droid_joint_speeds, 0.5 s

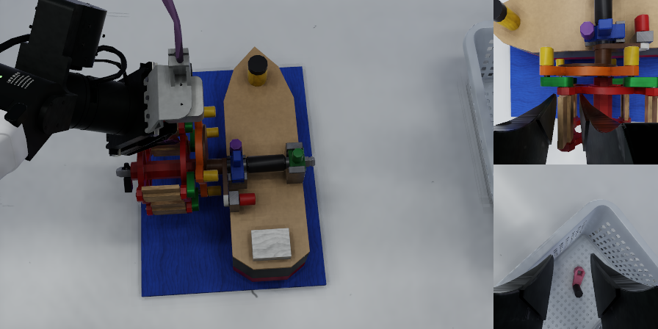R joints -19 94 74 -36 -46 -63, 409 -338 166, 61 55 -57, 77 -59 24, 42. L joints -20 92 71 -37 40 58, 331 94 154, 17 -75 -64, -98 -8 -17, 24. Camera 4 4 860, 37 0 -93, 2 -100 1

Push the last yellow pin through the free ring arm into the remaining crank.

[-0.18, 0.23, 0.11, -0.01, 0.07, 0.08, 0.49, 0.04, -0.01, 0.00, -0.04, 0.02, 0.04, 0.72]
